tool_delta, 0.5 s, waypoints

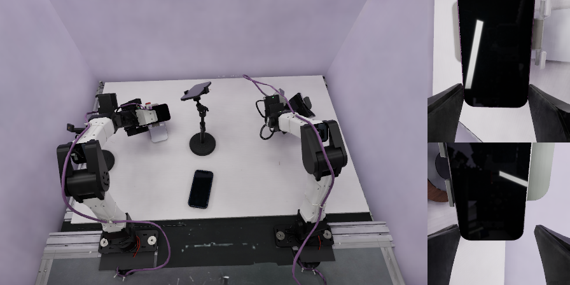R 357 868 632, 72 45 52, 52 -85 2, 86. L -313 855 637, 45 65 62, 24 58 -78, 71. Camera 963, -1 85 52, 100 1 0

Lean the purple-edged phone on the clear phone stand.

R508496507502500499501 L501507498501501500459
